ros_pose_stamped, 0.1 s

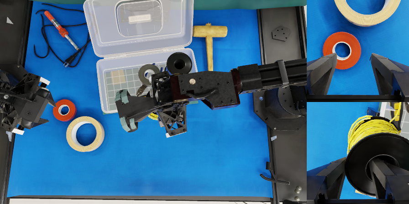R -65 -43 174, -2 6 -100, 95 30 0, 25. L -71 280 124, -14 -38 -91, -93 36 0, 40. Camera -168 10 793, 20 -4 -98, 2 -100 5
right_pose: {position: {x: -0.0653, y: -0.0427, z: 0.1738}, orientation: {x: -0.591, y: -0.806, z: -0.019, w: 0.029}}
right_gripper: {position: 0.0253}
left_pose: {position: {x: -0.0713, y: 0.2804, z: 0.1243}, orientation: {x: 0.552, y: -0.807, z: 0.120, w: 0.172}}
left_gripper: {position: 0.0404}

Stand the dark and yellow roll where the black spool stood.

right_pose: {position: {x: -0.0814, y: -0.0698, z: 0.1837}, orientation: {x: -0.561, y: -0.827, z: -0.025, w: 0.041}}
right_gripper: {position: 0.0000}
left_pose: {position: {x: -0.0712, y: 0.2806, z: 0.1244}, orientation: {x: 0.551, y: -0.808, z: 0.120, w: 0.171}}
left_gripper: {position: 0.0409}
